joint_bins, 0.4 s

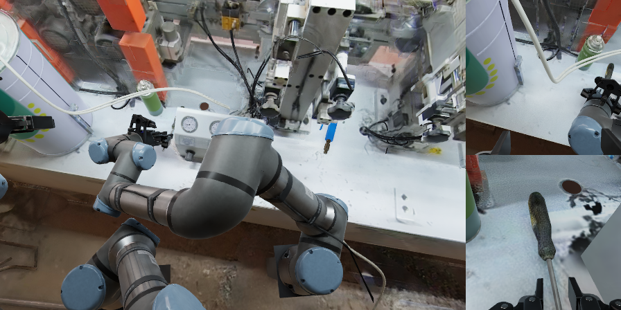R joints -23 -131 -87 -71 50 102, 520 144 29, 49 -48 -73, -53 -83 18, 28. L joints -43 -53 -111 -86 69 41, 373 368 420, 47 -2 -88, 2 -100 4, 88. Camera 39 -81 994, 37 -2 -93, -7 -100 0

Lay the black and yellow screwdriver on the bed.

127 127 128 129 128 127 0 128 128 128 128 128 128 255
